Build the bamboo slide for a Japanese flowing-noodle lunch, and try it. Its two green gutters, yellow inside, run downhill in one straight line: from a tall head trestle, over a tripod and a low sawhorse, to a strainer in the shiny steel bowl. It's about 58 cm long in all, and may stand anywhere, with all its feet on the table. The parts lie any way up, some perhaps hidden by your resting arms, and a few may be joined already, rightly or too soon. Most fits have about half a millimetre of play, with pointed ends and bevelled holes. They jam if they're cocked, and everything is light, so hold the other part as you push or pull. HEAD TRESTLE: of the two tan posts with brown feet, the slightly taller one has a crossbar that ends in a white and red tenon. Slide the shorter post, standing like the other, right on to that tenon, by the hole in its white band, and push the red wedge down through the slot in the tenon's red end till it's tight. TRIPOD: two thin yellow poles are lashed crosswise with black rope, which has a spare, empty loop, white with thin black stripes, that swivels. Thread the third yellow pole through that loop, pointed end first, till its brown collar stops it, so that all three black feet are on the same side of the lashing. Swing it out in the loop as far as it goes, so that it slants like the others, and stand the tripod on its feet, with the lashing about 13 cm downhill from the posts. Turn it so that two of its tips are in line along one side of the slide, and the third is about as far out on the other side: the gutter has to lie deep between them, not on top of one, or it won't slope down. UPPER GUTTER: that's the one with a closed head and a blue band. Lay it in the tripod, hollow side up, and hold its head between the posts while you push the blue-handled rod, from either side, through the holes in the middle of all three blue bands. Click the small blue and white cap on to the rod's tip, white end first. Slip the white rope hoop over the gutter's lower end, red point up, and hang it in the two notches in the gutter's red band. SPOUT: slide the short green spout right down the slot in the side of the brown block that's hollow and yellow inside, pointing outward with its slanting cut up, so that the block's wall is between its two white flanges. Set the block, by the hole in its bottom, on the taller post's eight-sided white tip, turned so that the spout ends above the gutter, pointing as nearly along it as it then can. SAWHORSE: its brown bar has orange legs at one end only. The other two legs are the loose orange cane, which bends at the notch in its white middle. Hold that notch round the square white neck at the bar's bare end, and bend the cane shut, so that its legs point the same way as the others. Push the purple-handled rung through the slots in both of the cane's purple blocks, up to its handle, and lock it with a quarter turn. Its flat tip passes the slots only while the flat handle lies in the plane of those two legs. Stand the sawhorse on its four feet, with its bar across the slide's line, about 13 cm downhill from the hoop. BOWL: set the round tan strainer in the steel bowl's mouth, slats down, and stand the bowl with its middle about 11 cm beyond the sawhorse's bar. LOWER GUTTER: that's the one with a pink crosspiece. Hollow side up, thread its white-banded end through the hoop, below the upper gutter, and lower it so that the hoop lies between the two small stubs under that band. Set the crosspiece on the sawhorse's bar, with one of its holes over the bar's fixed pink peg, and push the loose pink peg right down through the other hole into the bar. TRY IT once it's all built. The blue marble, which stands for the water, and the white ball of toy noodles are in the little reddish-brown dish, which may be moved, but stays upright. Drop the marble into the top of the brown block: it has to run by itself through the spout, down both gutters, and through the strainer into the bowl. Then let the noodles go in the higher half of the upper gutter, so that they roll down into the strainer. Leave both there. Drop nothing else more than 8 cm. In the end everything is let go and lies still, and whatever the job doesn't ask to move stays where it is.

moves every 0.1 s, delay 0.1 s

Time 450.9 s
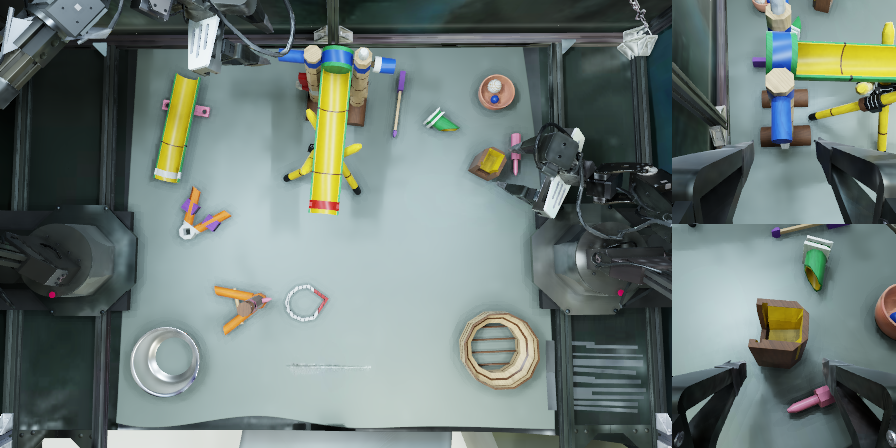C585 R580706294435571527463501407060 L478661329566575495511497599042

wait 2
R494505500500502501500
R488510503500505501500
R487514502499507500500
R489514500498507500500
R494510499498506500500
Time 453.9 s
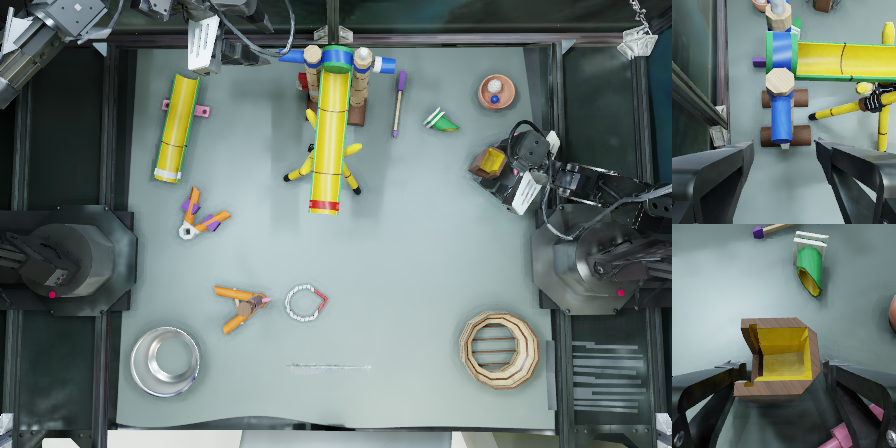C585 R572713297436569534453500412048 L478661329566575495511497599042

R503503497500499499460
R503504497499499498460
R503503497499499498460
R503503497500499498460
R503503497
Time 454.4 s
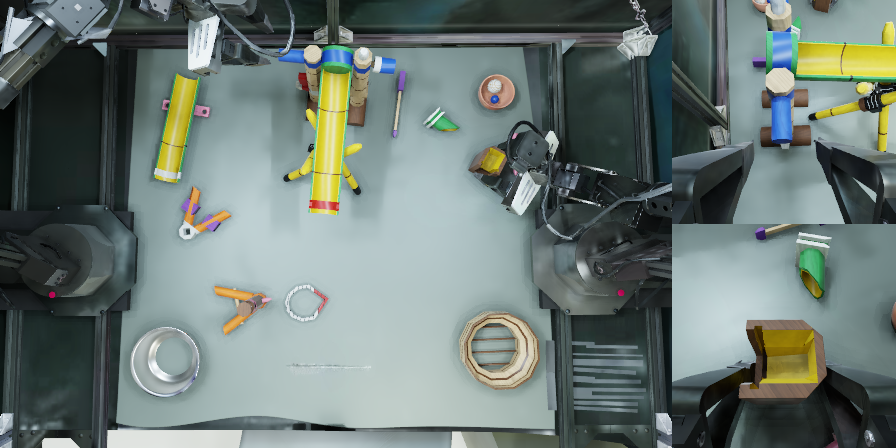C585 R572713298436569534453500412044 L478661329566575495511497599042

R504503497
R503503497
R503503497
R503503497
R504503497
R503503497
R503503497
R504503497
R504503497
R503503497
R503503497
R503503497
R504503497
R503494497
R503485496499499499490
R502477507503500498490
R500474519507501498490
R499475531511503497490
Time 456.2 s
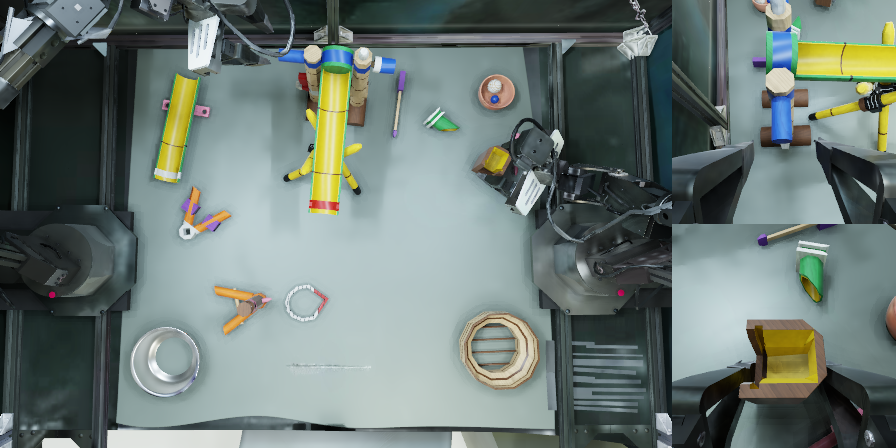C585 R573708299438570535451501413044 L478661329566575495511497599042

R497476536512504497490
R496477540512504497490
R497484528508503499490
R497479534509505498490
R495471546512507498490
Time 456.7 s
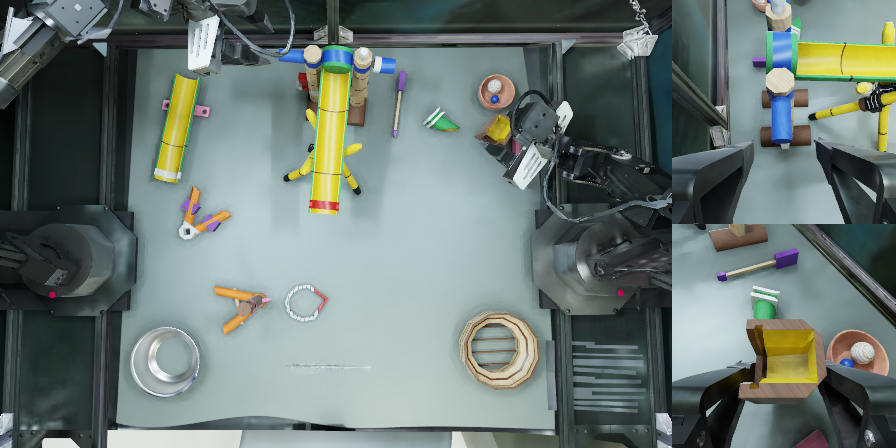C585 R572700313443566549446514417044 L478661329566575495511497599042

R491462555514508497490
R490459556513510497490
R487455552511511498490
R484452549509511499490
R475449542505509500490
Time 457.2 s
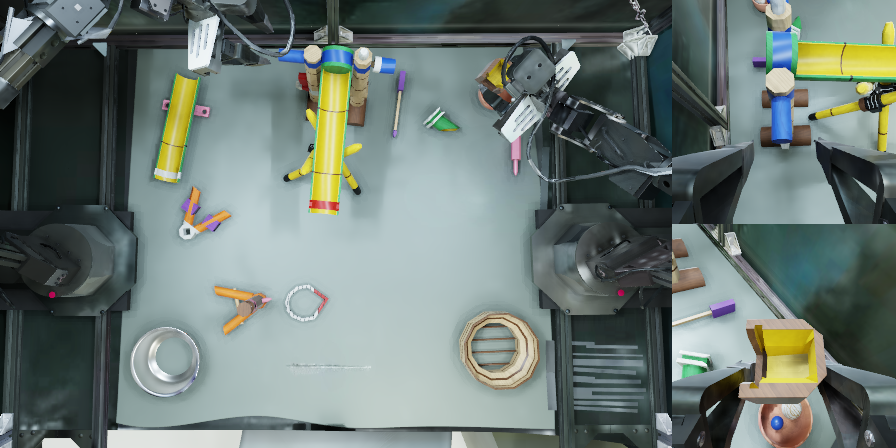C585 R567684335454559567436531429044 L478661329566575495511497599042

R469449536502507501490
R458451524498503502490
R452453515494501505490
R451460504493498506490
R455467498493496505490
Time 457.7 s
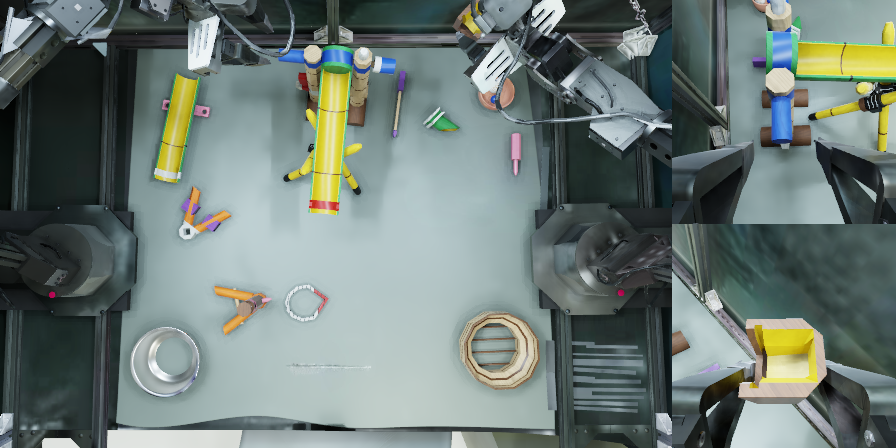C585 R551667345457562566433527431044 L478661329566575495511497599042

R459471495494496505490
R473478497497497504490
R473478495498496503490
R469477492497495503490
R462475489496493504490
